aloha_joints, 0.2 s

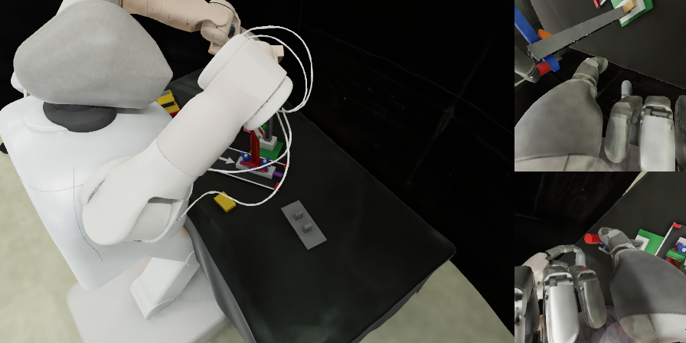R joints 138 -7 -50 95 -132 -10 -5, 529 74 319, 86 5 -52, 4 -100 -2, 40, tips -48 -73 200, -45 -120 199, -22 -78 97, -3 -80 91, 16 -85 80. L joints 120 -43 -36 86 -24 7 -36, 554 164 240, -9 -49 -87, 79 50 -36, 40, tips -46 73 197, -45 122 198, -25 78 97, -3 80 93, 15 86 83. Camera -18 -594 950, 36 49 -79, 80 -61 -1
[2.092, -0.744, -0.623, 1.493, -0.414, 0.116, -0.626, 0.41, -0.046, 0.073, 0.197, -0.045, 0.122, 0.198, -0.025, 0.078, 0.097, -0.003, 0.080, 0.093, 0.015, 0.086, 0.083, 2.404, -0.129, -0.866, 1.658, -2.295, -0.177, -0.093, 0.42, -0.048, -0.073, 0.200, -0.045, -0.120, 0.199, -0.022, -0.078, 0.097, -0.003, -0.080, 0.091, 0.016, -0.085, 0.080]

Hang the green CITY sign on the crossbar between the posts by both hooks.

[2.092, -0.744, -0.623, 1.493, -0.414, 0.116, -0.626, 0.42, -0.046, 0.074, 0.197, -0.045, 0.122, 0.197, -0.025, 0.078, 0.097, -0.003, 0.080, 0.093, 0.015, 0.086, 0.083, 2.430, -0.141, -0.857, 1.683, -2.282, -0.169, -0.083, 0.44, -0.048, -0.073, 0.200, -0.045, -0.120, 0.199, -0.022, -0.078, 0.097, -0.003, -0.080, 0.091, 0.016, -0.085, 0.080]
